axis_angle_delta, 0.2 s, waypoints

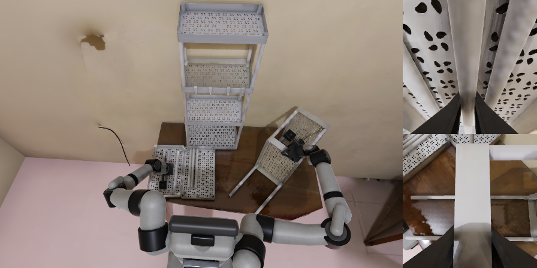R 468 -378 311, 36 45 -82, 77 -64 -1, 35. L 441 242 24, 31 1 -95, -3 100 0, 15. Camera -133 -1 1373, 53 4 -85, 8 -100 1

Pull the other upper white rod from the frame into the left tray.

right position: 0.0 0.0 0.0; rotation: 0.57 0.09 0.82 0.1; gripper: 0.0
left position: 0.0 0.1 0.3; gripper: 3.3
